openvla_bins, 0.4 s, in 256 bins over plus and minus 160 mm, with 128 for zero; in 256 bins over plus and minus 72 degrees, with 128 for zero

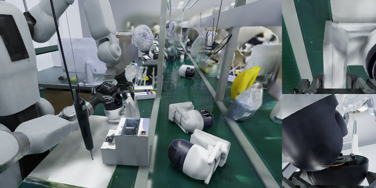R -177 -32 897, 40 -50 77, -89 -41 19, 96. L -59 31 881, 28 73 62, -93 5 35, 37. Camera 517, 0 -92 -39

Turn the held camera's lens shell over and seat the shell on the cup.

132 130 128 127 131 124 137 128 128 128 128 128 128 0
